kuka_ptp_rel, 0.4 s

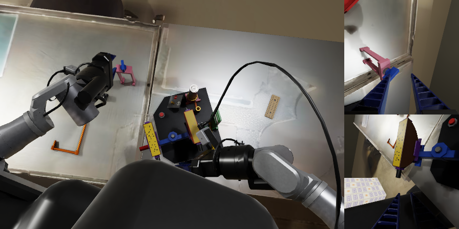R joints -42 -57 66 -109 74 -44 79, 189 -7 168, -22 77 -60, 58 -39 -72, 22. L joints -3 49 -20 -115 7 56 -58, 434 323 161, 70 14 -70, 68 19 71, 43. Camera 140 -1 973, 23 9 -97, 35 -94 0

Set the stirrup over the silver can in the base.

R: GRIP(21.5)
L: PTP_REL {A1 -18.97, A2 2.85, A3 2.41, A4 18.39, A5 37.92, A6 16.76, A7 16.08}
L: GRIP(43.6)
